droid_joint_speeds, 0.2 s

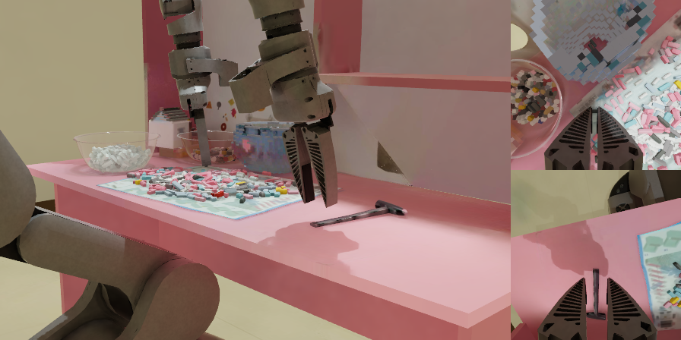R joints 52 -77 -163 -122 -39 27 56, 403 -374 48, 18 -14 -97, 19 98 -10, 44. L joints -10 24 114 -77 -128 59 29, 541 77 28, 12 -5 -99, -58 -81 -3, 10. Camera -276 -986 258, 66 73 -19, 74 -67 0

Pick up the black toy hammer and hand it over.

[0.00, 0.00, 0.00, 0.00, 0.00, 0.00, 0.00, 0.62, 0.00, 0.00, 0.00, -0.01, -0.01, 0.00, 0.01, 0.95]
